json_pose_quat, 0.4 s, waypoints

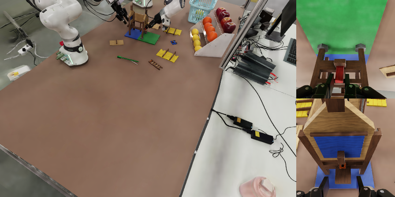R 94 -12 100, 64 8 -77, 12 -99 0, 48. L 290 9 107, -70 -7 -71, 10 -100 0, 23. Camera 861 -1141 862, -23 53 -82, 88 47 6
{"right": {"position": [0.094, -0.012, 0.100], "rotation": [0.021, -0.938, -0.057, -0.340], "gripper": 0.048}, "left": {"position": [0.290, 0.009, 0.107], "rotation": [0.018, 0.924, 0.045, -0.378], "gripper": 0.023}}

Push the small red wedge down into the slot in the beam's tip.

{"right": {"position": [0.095, -0.012, 0.100], "rotation": [0.021, -0.939, -0.057, -0.340]}, "left": {"position": [0.289, 0.011, 0.103], "rotation": [0.021, 0.931, 0.050, -0.362], "gripper": 0.024}}
